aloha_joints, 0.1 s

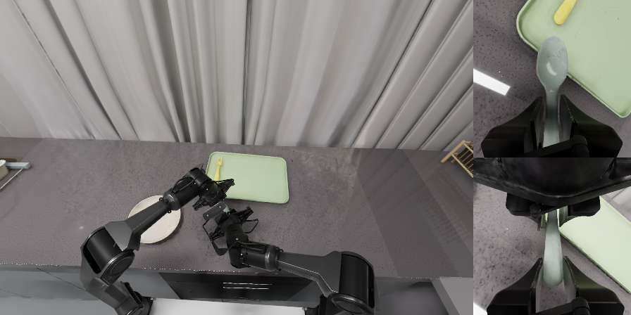R joints 72 91 -62 -63 49 65, 273 17 91, 78 19 -60, 49 -78 39, 22. L joints -38 95 -85 5 61 -75, 325 53 100, 35 -18 -92, 50 -79 34, 19. Camera -103 -18 787, 68 2 -73, 5 -100 2
[-0.655, 1.650, -1.484, 0.088, 1.073, -1.305, 0.19, 1.248, 1.585, -1.083, -1.106, 0.860, 1.135, 0.22]

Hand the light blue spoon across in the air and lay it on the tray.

[-0.656, 1.648, -1.482, 0.087, 1.074, -1.306, 0.34, 1.248, 1.585, -1.083, -1.107, 0.860, 1.135, 0.00]
